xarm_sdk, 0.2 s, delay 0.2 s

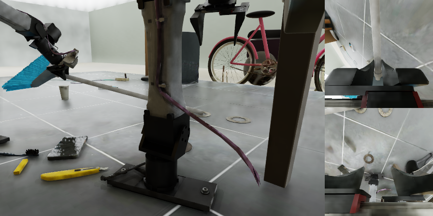R 273 -358 302, 44 -1 -90, -2 -100 0, 87. L 414 350 161, 61 -19 -77, -79 -1 -62, 21. Camera -363 -467 263, 89 38 -24, 39 -92 0
right.set_servo_cartesian([273.1, -358.1, 301.8, 179.8, -26.3, -0.9])
right.set_gripper_position(850)
left.set_servo_cartesian([413.6, 349.8, 161.1, -141.2, -9.2, -96.4])
left.set_gripper_position(205)

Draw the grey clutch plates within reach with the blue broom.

right.set_servo_cartesian([273.1, -358.0, 302.0, 179.8, -26.3, -0.9])
left.set_servo_cartesian([419.8, 340.6, 155.2, -141.9, -9.4, -99.1])
left.set_gripper_position(0)
